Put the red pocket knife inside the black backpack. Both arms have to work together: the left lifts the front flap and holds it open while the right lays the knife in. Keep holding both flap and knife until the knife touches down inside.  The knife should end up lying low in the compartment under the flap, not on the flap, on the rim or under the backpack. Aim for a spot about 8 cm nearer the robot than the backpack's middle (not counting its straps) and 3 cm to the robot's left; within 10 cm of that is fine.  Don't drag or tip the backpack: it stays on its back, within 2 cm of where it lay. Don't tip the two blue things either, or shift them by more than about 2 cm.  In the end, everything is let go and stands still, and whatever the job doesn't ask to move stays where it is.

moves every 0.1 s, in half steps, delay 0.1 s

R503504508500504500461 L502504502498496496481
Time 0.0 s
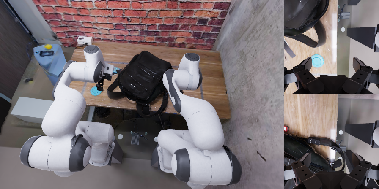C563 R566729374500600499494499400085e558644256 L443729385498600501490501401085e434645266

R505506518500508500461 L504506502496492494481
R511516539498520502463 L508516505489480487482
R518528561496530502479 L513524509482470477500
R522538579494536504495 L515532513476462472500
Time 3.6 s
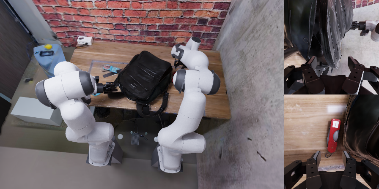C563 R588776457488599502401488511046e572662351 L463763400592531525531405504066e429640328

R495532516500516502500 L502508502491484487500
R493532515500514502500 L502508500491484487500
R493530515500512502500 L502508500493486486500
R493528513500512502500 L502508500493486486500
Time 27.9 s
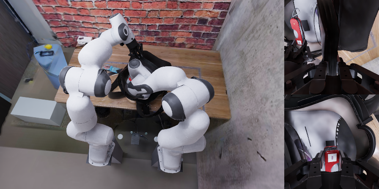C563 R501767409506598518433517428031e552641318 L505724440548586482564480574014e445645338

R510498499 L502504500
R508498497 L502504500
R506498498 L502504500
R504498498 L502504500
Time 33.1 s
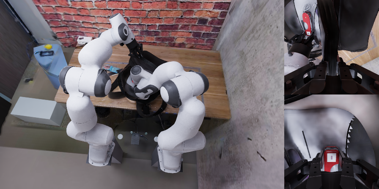C563 R506786415510597521433522429030e552648334 L505724440548586481564480574014e445645338

hold
hold
hold
hold
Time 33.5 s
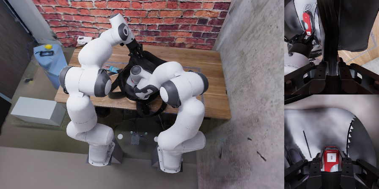C563 R507786415511597521433523429030e552648334 L505724440548586481564480574014e445645338

R498500496
R498500496
R498500496
R498500496
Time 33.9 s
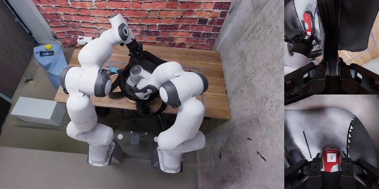C563 R507786415511597521432522430030e551648334 L505724440548586481564480574014e445645338

R498500496
R498500496500498500516
R498500498500498500516
R498500498500498500516
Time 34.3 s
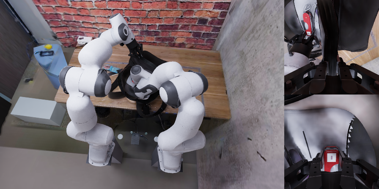C563 R507786415511597520433522430033e551648334 L505724440548586481564480574014e445645338

R500498498500498500509
R500496498
R500492498
R496478494
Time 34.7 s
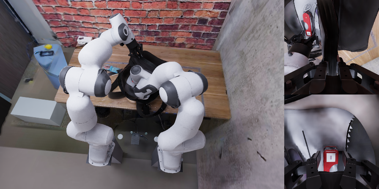C563 R506786415511597520433522429046e551648334 L505724440548586481564480574014e445645338

R493462492
R487438487
R482418479
R482406475
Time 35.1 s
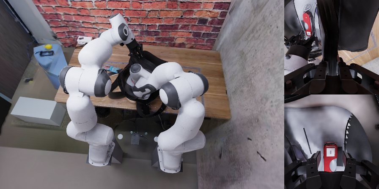C563 R504781415509598520433521429046e551646330 L505724440548586481564480574014e445645338

R492400469
R503402464
R513404459
R518432467
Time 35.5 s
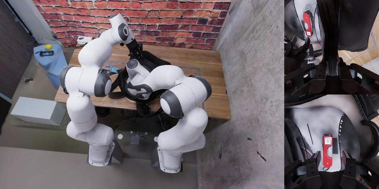C563 R500766412509598520433521429046e550641319 L505724440548586481564480574014e445645338

R539446457
R556460448
R572464437
R564472447
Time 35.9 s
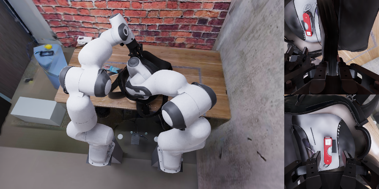C563 R502757406508598520433520428046e551638307 L505724440548586481564480574014e445645338

R572480447 L502502500500500498514
R580488444 L502502500500500498512
R590496440 L502500500500500498512
R575498451
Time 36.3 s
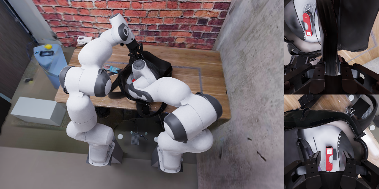C563 R511754399509598519433520428046e552637295 L505725440548586481565480573024e445645338

R575498449 L500494502
R572498445 L500488502
R578500438 L500486502
R565498449 L500486502
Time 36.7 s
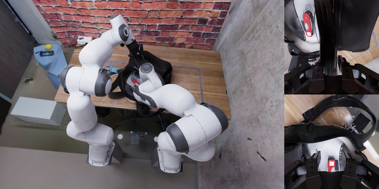C563 R522755392510598518433520428046e554637285 L505726440548586480566481573026e445645339

R567494449506500500500 L496486496504496498500
R571492449506500500500 L491488491508496495500
R578490444 L487490485510496493500
R565492453 L487490483510496493500
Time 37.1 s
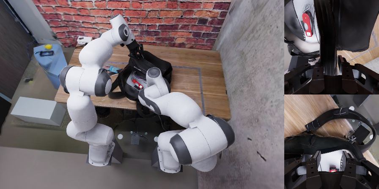C563 R532754385510598519433520429046e557638274 L506726440548585481566480573026e445645339

R569480453 L471496464515496489500
R571470455 L460502451521496484500
R579460452 L449508435525496482500
R560468464 L454506441519494487500
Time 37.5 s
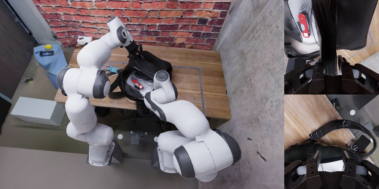C563 R541752380509598519433521429046e560641263 L504726439553583486565471571026e444643334

R556464470 L447512430523494484500
R556460474 L445520426529494480500
R553464478 L449520429529496482500
R549468485 L442532422531494482500
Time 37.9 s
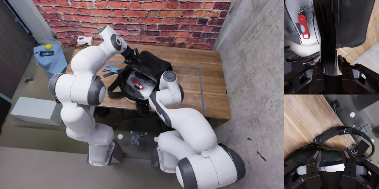C563 R548746376508598520433520428046e562646253 L499728432562579494561457566026e441639324

R543474489502502494500 L440538420533494480500
R537482491501502492500 L449534429529494482500
R534490494501502492500 L447542430531496482500
R530494496501502492500 L449548431533496480500
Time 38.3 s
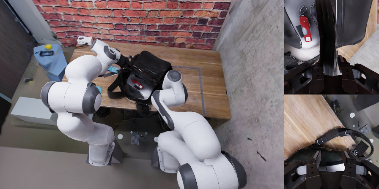C563 R551742375506598520433519428046e563649249 L493735424570571505555441559026e438637314

R528498496501502492500 L456542441529496482500
R526498496501502492500 L456552441529494482500
R526498496501502490500 L458556445531494480500
R526498496501502490500 L465548452529496482500
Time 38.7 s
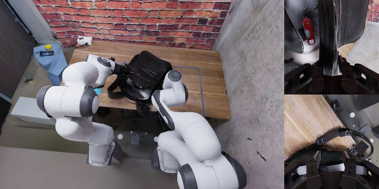C563 R551742375506598521433519428046e563649248 L487743417578561515547427549026e436636311

R526498496501502490500 L465556454529496482500
R526498496501502490500 L469562458531498478500
R526498496501502490500 L476556466525498478500
R524498496501502492500 L476572470524500476500
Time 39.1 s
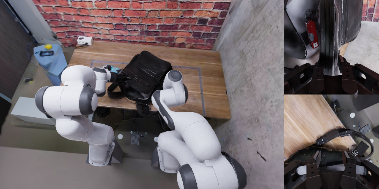C563 R552742375507598521433520428046e563649248 L483751411583549525539415536026e435637313

R518500495502502494500 L480580475526500476500
R510500497 L485570483523500478500
R504500498 L487570487521498480500
L489568491521498480500
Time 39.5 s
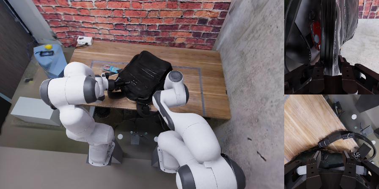C563 R554742374509597521433521429046e562650247 L481760408588537530531408525026e435639323

L494552496517498483500
L494542500513498487500
L494524502507498491531
L494508504504498494531
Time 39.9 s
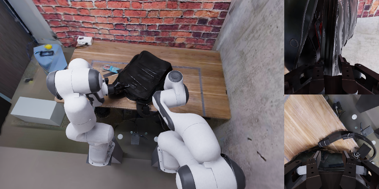C563 R554742374509597521433522429046e562650247 L480770406591527533523404515026e435644337

L492498503502498496529
L490494501500498496517
L481494493500498498505
L471492488
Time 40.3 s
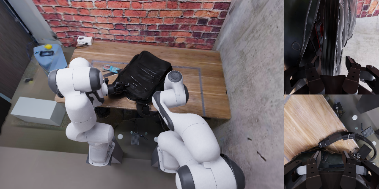C563 R554742374510597521434522429046e562650247 L479770407591525533522403514056e435645340

L446486476
L427478463
Re510498503 L433476461
Re510498503 L435464456
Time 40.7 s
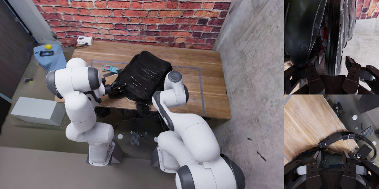C563 R555742374510597521433523429046e562650247 L472770407590526535522403514056e433645339

L447456454
R496500498 L455450453
R496500498 L465454456
R494500498 L475452460496502496500
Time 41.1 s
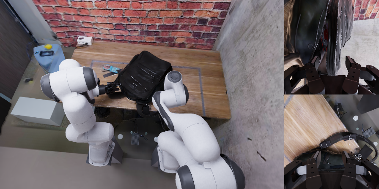C563 R555742374511597521433523430046e562650247 L463767405590525535522403512056e430643336

R494500500 L483456461496502496500
R494502500 L489458463494502496500
R494502500 L491462465494502496500
R494502500 L491464465494502496500
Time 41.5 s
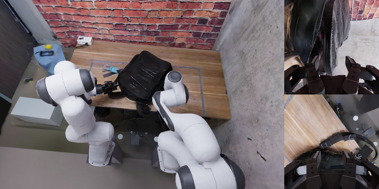C563 R555742374511597521433523430046e562650247 L460763404590525535522403512056e428642331

R494500500 L493470464496502496500
R494500500 L493470464496502496500
R494500500 L493470464494502496500
R494500500 L496472466494502496500
